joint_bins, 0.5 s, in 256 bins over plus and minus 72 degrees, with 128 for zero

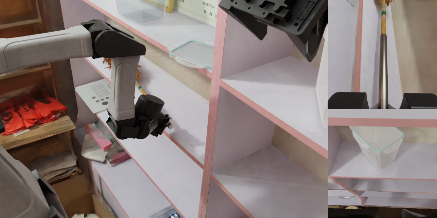R joints 0 72 72 -40 0 1, 341 -224 833, 77 0 -64, -1 -100 -1, 73. L joints -3 181 83 69 -42 -87, 512 282 342, 68 64 -36, 51 -6 86, 13. Camera 15 -466 988, 45 70 -55, 84 -54 0

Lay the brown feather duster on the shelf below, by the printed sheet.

128 128 128 128 128 128 252 125 130 128 137 123 130 0
